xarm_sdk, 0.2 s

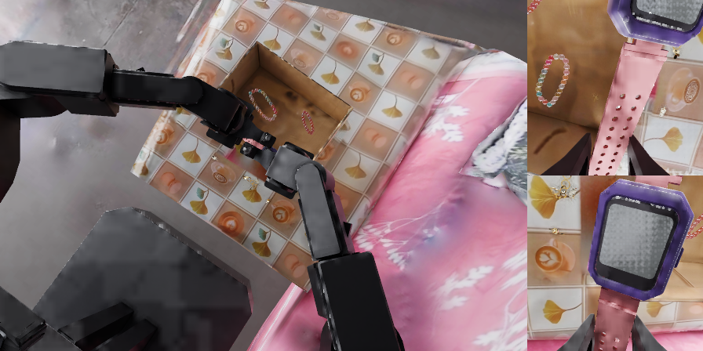R 505 -177 185, 18 -1 -98, 98 10 18, 25. L 528 -22 178, 18 -6 -98, -98 -7 -17, 26. Camera 344 -215 947, 16 11 -98, 55 -84 -1
right.set_servo_cartesian([505.3, -177.4, 184.5, 169.5, 1.4, 95.4])
right.set_gripper_position(212)
left.set_servo_cartesian([528.3, -22.3, 178.0, -170.1, -4.3, -86.8])
left.set_gripper_position(217)

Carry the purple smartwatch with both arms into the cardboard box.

right.set_servo_cartesian([544.1, -166.3, 188.3, 165.8, 3.1, 96.2])
right.set_gripper_position(158)
left.set_servo_cartesian([562.1, -9.8, 186.0, -165.8, -4.8, -85.1])
left.set_gripper_position(154)
